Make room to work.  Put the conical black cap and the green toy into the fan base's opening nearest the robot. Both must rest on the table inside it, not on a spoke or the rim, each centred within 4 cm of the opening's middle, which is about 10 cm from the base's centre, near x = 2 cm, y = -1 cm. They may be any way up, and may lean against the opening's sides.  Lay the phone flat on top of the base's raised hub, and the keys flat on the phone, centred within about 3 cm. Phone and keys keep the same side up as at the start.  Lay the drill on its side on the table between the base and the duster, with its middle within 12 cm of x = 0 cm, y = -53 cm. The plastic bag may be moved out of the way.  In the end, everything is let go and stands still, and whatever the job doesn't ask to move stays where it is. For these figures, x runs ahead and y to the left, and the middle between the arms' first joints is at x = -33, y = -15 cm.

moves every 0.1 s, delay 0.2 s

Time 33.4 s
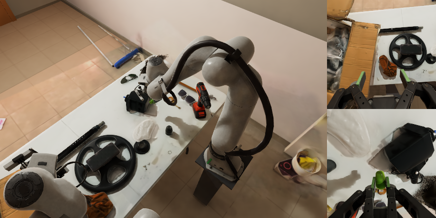C552 R476750454494599510447488584029e549612389 L393680306464589530566502575090e517635222

R486498469501513500490
R486498469501512500490
R487498469501512501490
R486498469501513500490
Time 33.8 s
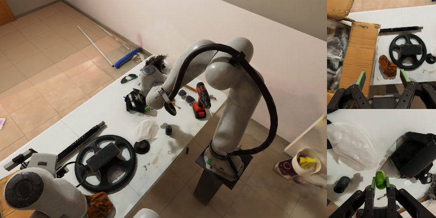C552 R470751439496599512465487593029e549611385 L393680306464589530566502575090e517635222

R486497469501513500490
R485497469501513500490
R485498469501513500490
R486498469501513500490
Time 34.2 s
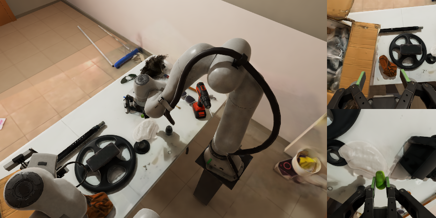C552 R465751427498599513481487597029e548611383 L393680306464589530566502575090e517635222

R485499469501513500490
R485499470501513500490
R484499470501513500490
R484498470501513500490
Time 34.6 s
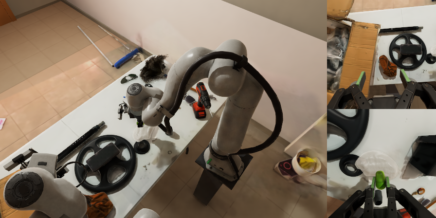C552 R459752411501599514502486599029e545612380 L393680306464589530566502575090e517635222

R485498469501513500490
R485498469500512500490
R484499469500512500490
R484499469500513500490
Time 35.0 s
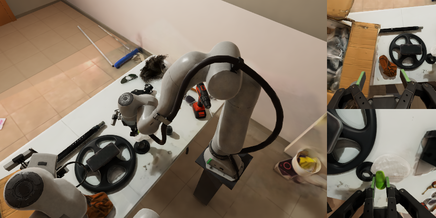C552 R454752400503599514518486597029e542613379 L393680306464589530566502575090e517635222

R484499467501513500490
R484498467501513500490
R485498469501513500490
R484498469500513500490
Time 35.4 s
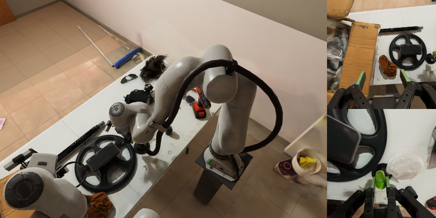C552 R448753384506599514538485591029e536615376 L393680306464589530566502575090e517635222

R484499468500513500490
R484499467500513500490
R485500467501514500490
R485503468501514500490
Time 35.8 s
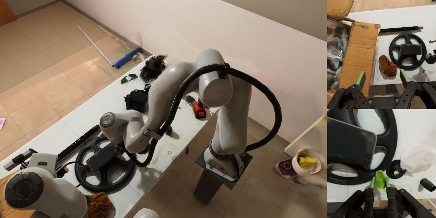C552 R442754371509599512554485583029e531618373 L393680306464589530566502575090e517635222

R485505469501514500490
R490503482500509500490
R492503485500503500490
R492503485
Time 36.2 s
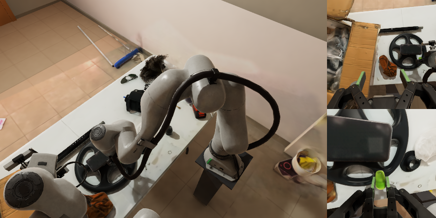C552 R438757361511599512566484574029e525621371 L393680306464589530566502575090e517635222

R490506479500501500490
R493503488
R494501495
R495501494
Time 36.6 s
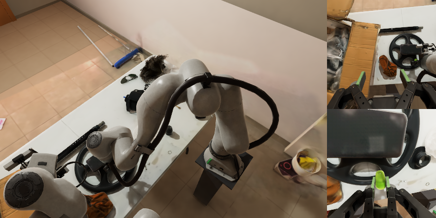C552 R436760355511599511566484573029e522623370 L393680306464589530566502575090e517635222

R494504491
R495503492
R495501495
R495500495
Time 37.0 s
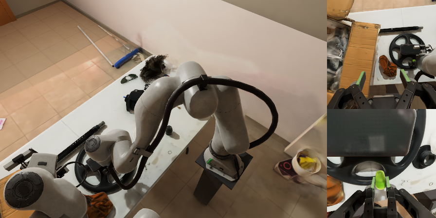C552 R435762352512599511566484573029e520625369 L393680306464589530566502575090e517635222

R495502494
R494502494
R495500497
R496497499
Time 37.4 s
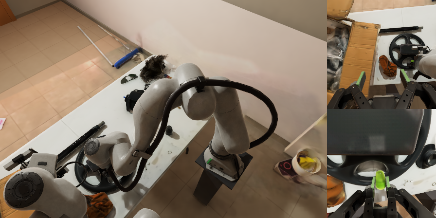C552 R435764350511599511566484573029e518626368 L393680306464589530566502575090e517635222

R497496500
R498496500
R498496500
R498496500
R498497500
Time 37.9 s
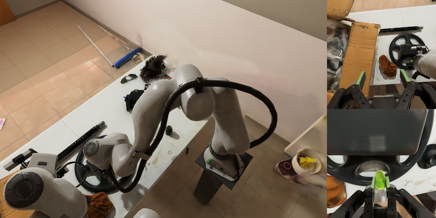C552 R434764349511599511567484573029e518627368 L393680306464589530566502575090e517635222

hold
hold
hold
hold
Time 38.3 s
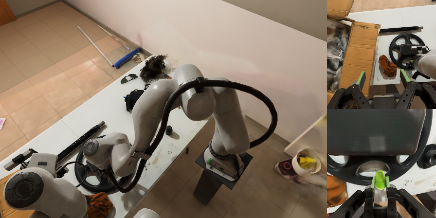C552 R434763349511599511567484573029e517627368 L393680306464589530566502575090e517635222

R500506502
R500512503500499500490
R499516502
R499514500
R499512499
R499511499
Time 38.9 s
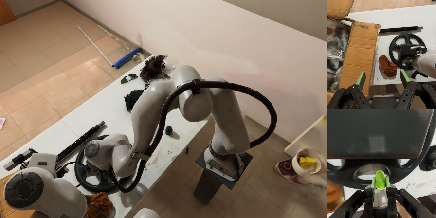C552 R434768350511599511566484573029e515629368 L393680306464589530566502575090e517635222

R499508500
R499506501
R499506500
R499509499
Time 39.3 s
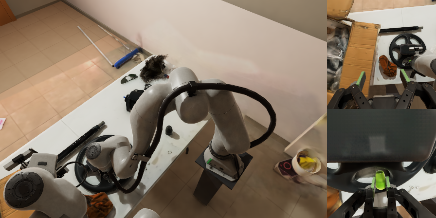C552 R434771350511599512566484573029e513630368 L393680306464589530566502575090e517635222

R499506500
R500504501
R501504502
R501505501
